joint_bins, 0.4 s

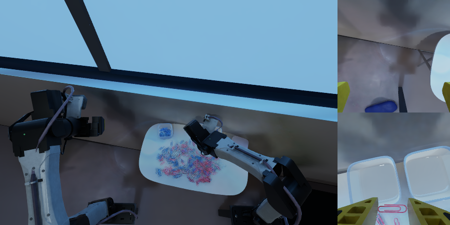R joints 43 104 67 -32 30 59, 346 -99 81, 57 -15 -81, -35 -94 -7, 30. L joints 13 77 98 -83 6 10, 280 359 317, 48 2 -88, 3 -100 0, 94. Camera 27 55 898, 46 2 -89, 2 -100 -1

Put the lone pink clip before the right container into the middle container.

125 147 140 140 129 115 72 128 128 128 128 128 128 255
